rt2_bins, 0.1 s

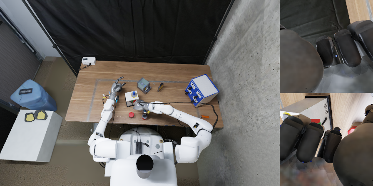R 394 37 108, 26 -18 -95, -56 -83 1, 62, tips -65 -130 230, -62 -204 229, -27 -140 130, -8 -146 122, 9 -152 116. L 645 193 164, 37 -91 20, 85 25 -46, 96, tips -74 119 217, -79 234 214, -28 152 127, -8 157 118, 9 162 111. Camera -86 39 1314, 47 1 -88, 3 -100 1

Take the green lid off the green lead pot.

0 131 117 128 128 128 122 84 128 128 128 128 128 128 128 128 128 128 128 128 128 128 128 128 128 128 128 128 128 0 128 128 128 128 128 128 128 128 128 128 128 128 128 128 128
